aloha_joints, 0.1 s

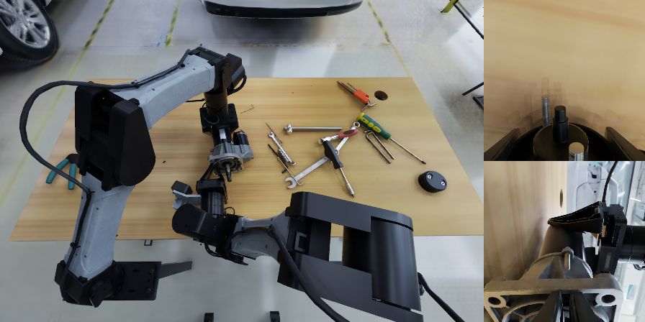R joints 75 128 60 42 69 -67, 271 80 60, 99 6 -16, 16 4 99, 8. L joints -31 142 125 -73 -1 -42, 415 70 28, 1 1 -100, 19 -98 -1, 59. Camera 55 5 547, 44 -1 -90, 0 -100 1
[-0.534, 2.472, 2.179, -1.276, -0.017, -0.729, 0.60, 1.303, 2.239, 1.040, 0.737, 1.203, -1.165, 0.09]

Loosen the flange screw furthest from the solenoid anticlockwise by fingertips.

[-0.536, 2.466, 2.171, -1.276, -0.014, -0.722, 0.19, 1.304, 2.236, 1.034, 0.744, 1.207, -1.333, 0.00]
